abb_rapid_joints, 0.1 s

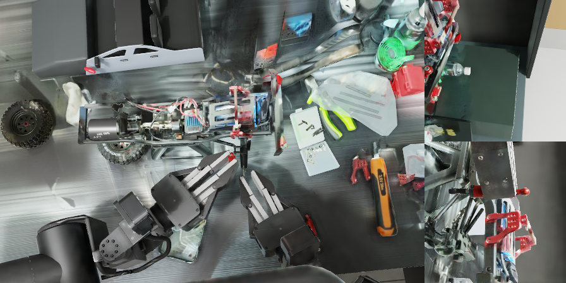R joints 37 -28 35 -114 -3 -14 -21, 245 -52 101, 90 37 -21, 36 -93 -6, 16. L joints -28 54 -94 -112 30 -33 20, 270 -16 175, 55 -84 0, -83 -55 11, 11. Camera 144 -24 852, 24 4 -97, -10 -99 -7
T_ROB_R: MoveAbsJ [36.9,-28.2,35.2,-114.4,-3.4,-14.3,-21.4], vmax, fine, tool0;
T_ROB_R: g_MoveTo 15.8;
T_ROB_L: MoveAbsJ [-27.8,53.9,-93.9,-111.6,30.2,-32.7,19.8], vmax, fine, tool0;
T_ROB_L: g_MoveTo 11.0;

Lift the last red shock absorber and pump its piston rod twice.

T_ROB_R: MoveAbsJ [40.1,-30.3,34.3,-118.9,-4.9,-10.9,-22.2], vmax, fine, tool0;
T_ROB_R: g_MoveTo 16.4;
T_ROB_L: MoveAbsJ [-27.5,55.6,-94.6,-114.6,30.4,-29.6,21.8], vmax, fine, tool0;
T_ROB_L: g_MoveTo 0.0;
